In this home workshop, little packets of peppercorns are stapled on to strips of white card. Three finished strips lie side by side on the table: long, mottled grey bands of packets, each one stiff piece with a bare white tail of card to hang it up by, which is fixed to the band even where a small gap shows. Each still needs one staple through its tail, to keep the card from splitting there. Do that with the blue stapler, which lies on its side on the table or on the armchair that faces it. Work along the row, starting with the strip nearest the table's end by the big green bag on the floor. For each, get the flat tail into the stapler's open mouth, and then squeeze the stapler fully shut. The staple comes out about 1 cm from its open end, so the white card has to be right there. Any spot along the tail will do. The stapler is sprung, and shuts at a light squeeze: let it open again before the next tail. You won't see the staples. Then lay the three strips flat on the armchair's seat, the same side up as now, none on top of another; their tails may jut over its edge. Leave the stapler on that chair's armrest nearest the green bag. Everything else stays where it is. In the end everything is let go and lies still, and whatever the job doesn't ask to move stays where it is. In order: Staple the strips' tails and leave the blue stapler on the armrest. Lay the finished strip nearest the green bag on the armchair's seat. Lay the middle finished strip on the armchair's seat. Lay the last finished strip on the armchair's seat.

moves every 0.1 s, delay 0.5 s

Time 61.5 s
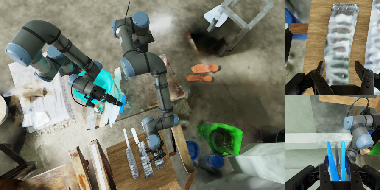C576 R475775307589509455492600504037 L525879247508598484410500457070

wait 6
L499486502
L498473504
L496448510
L496435513
L495424520
L496425523
L496424527
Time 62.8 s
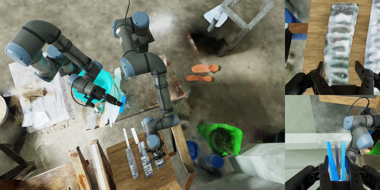C576 R475775307589509455492600504037 L525878247508599485410500457070

L497425528
L500427533
L503429537
L511439548500499499518
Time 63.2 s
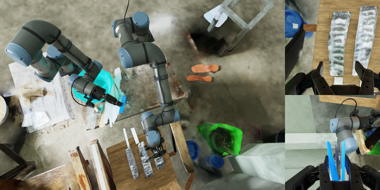C576 R475775307589509455492600504037 L523855253508599485410500457070

L516447555499498499518
R516507494498502509500 L525463564499498499517
R532513489495503519500 L529472566498498500505
R551518484493504530500 L533484569
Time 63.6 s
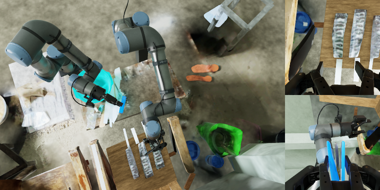C576 R475775307589509455492600504037 L522829264508599485410500457070

R557520482492503535500 L534488569498498499500
R563522480492501538500 L535491570
R563523480493499538500 L535492570498498499500
R563524480495497538500 L535492570498498499500
